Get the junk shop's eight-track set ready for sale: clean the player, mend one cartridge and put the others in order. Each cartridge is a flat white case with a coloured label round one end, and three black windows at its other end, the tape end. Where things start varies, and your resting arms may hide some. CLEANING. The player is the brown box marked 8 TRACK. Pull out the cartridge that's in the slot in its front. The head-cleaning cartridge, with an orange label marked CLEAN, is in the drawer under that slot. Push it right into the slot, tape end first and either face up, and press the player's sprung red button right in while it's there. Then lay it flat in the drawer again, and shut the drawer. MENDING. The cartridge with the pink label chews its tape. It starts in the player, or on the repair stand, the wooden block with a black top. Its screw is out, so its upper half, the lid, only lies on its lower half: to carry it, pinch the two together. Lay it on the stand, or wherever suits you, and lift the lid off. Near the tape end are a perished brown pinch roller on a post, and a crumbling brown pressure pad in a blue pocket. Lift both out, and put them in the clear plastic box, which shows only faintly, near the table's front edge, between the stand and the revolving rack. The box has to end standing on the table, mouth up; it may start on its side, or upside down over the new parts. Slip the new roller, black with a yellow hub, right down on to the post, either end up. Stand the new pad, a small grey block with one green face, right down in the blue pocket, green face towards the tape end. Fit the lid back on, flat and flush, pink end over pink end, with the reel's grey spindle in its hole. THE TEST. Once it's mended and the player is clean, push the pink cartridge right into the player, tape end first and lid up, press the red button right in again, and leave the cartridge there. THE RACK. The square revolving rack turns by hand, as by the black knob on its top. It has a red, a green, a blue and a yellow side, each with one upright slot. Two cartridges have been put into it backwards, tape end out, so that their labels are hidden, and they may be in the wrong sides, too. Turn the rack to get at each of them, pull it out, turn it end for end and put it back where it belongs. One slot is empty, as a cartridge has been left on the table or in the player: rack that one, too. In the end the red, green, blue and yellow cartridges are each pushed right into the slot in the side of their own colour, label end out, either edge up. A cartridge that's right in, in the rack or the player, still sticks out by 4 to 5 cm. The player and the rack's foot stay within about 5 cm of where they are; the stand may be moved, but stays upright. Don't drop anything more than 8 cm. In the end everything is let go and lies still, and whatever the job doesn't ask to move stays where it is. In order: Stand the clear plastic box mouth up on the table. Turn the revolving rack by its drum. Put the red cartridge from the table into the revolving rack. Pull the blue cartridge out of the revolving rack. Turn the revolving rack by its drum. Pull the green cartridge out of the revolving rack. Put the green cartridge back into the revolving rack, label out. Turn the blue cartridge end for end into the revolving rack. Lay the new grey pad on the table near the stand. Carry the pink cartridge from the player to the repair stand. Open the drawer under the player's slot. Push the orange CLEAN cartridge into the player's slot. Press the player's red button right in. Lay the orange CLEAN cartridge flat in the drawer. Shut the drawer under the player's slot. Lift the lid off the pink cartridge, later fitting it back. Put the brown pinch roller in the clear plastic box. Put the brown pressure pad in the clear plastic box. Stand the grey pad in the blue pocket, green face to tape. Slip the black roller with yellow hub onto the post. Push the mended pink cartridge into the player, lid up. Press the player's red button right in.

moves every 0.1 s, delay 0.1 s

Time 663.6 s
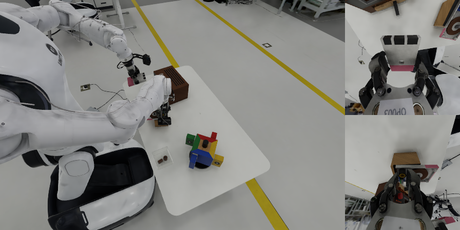C552 R485695401499600510400499495021e461605324 L445669451519598505524500403073e361586476

R499503500
R500500500
hold
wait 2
R500500500500500500514
R500500500500500500513
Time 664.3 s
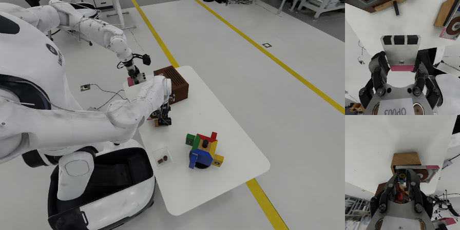C552 R485695401499600510400500495023e460605324 L445669451519598505524500403073e361586476

R500500500500500500509
hold
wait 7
R500487500500499499500
R500474500501497499500
R503474497503485494511
